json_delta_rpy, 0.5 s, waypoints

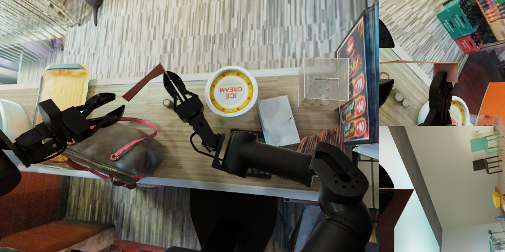R 550 82 192, 83 56 8, -56 81 18, 2. L 452 218 258, 58 -49 -65, -72 -69 -12, 41. Camera 306 -204 844, 12 30 -95, 3 -95 -30

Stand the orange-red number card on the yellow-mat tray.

{"right": {"position": {"x": -0.3, "y": 0.2, "z": 0.2}, "grip": 0.00}, "left": {"position": {"x": 24.6, "y": -19.7, "z": -25.1}, "rotation": {"roll": -0.6, "pitch": -0.1, "yaw": 0.7}, "grip": 0.25}}
